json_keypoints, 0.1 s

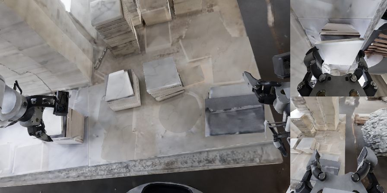R 452 -343 241, 93 26 -27, 27 -96 -1, 120. L 337 287 117, 0 0 -100, -98 -21 0, 107. Camera 193 -213 732, 34 28 -90, 9 -96 -26
{"right": {"points": [340.9, -374.0, 273.8, 433.7, -275.5, 242.0, 470.9, -410.7, 240.9]}, "left": {"points": [337.2, 287.6, 237.3, 275.0, 273.8, 117.4, 399.4, 301.2, 117.3]}}

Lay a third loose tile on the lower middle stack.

{"left": {"points": [337.9, 286.3, 238.9, 289.3, 275.2, 118.9, 386.8, 296.6, 118.9]}}
